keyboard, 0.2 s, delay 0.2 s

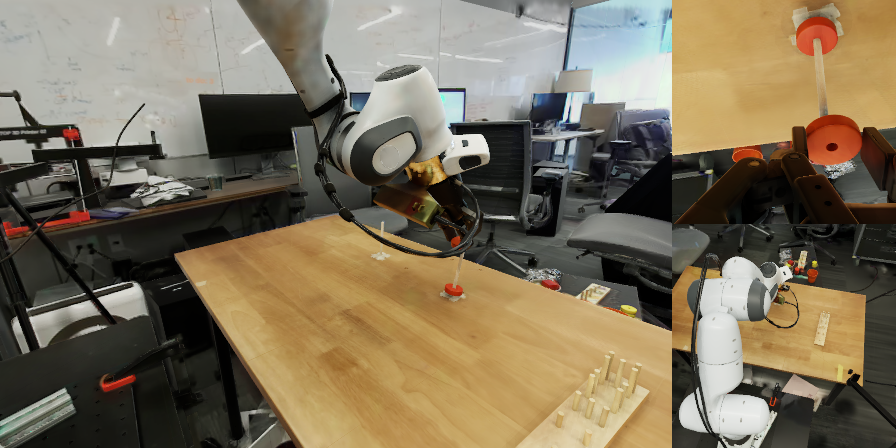R 231 237 614, 41 86 30, -48 -8 88, 36. Camera 367, -1 30 95, 100 5 0

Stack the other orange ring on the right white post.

> d1 f5 w1 x36
